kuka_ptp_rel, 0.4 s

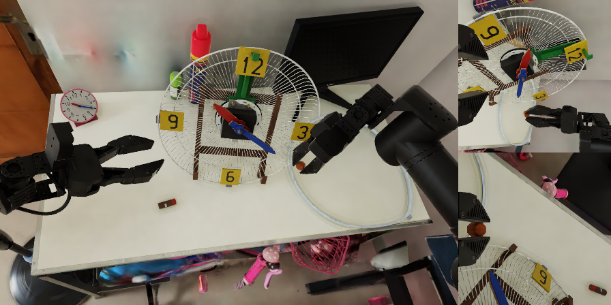R joints -79 -70 77 -86 -8 -17 92, 465 -351 192, -5 17 -99, 82 57 6, 21. L joints -55 61 -56 -118 67 27 -20, 476 16 280, 35 -86 -36, -93 -37 0, 45. Camera 158 -11 893, 44 -20 -87, -15 -98 14

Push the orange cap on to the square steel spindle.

R: PTP_REL {A1 -1.00, A2 1.40, A3 -1.41, A4 -3.75, A5 0.91, A6 -4.09, A7 -3.01}
R: GRIP(0.0)
L: GRIP(45.2)
